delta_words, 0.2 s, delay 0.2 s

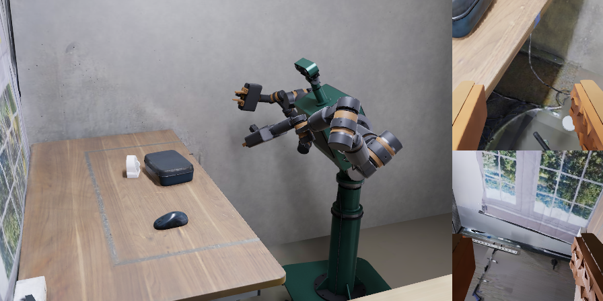R 50 559 2331, -70 -23 -68, -28 96 -3, 32. L 86 610 1753, -60 53 60, 70 -1 71, 27. Base. Camera 807, 0 34 94, 100 0 0

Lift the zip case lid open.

R right 0 close 2 L right 0 close 1 B517510491
